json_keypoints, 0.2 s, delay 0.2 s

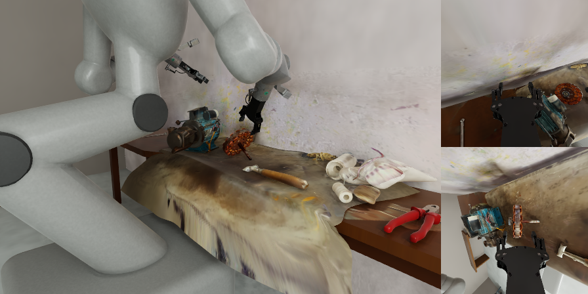R 396 -47 136, 18 59 -79, 1 -80 -59, 67. L 472 340 297, 80 -21 -56, -25 -97 0, 69. Camera -341 -796 283, 62 76 -21, 78 -63 0
{"right": {"points": [374.8, -117.1, 230.9, 395.5, -11.9, 161.8, 396.4, -81.5, 110.3]}, "left": {"points": [375.5, 364.9, 363.6, 460.6, 296.4, 296.7, 483.2, 382.9, 296.7]}}

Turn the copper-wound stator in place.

{"right": {"points": [378.9, -95.3, 204.6, 399.2, 10.5, 136.0, 399.6, -59.3, 83.9]}}
